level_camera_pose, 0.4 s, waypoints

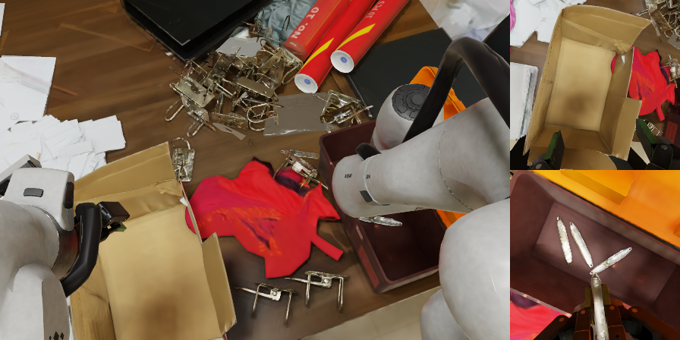R 262 875 433, 10 99 13, 80 0 -60, 14. L -236 668 221, 4 95 32, 74 -24 63, 88. Camera 1049, 0 89 46, 100 0 0
R565719358510599513580500440014 L441667305504595532574476563088

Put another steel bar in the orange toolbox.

R576731342505599514594500465000 L441667305504595532574476563087
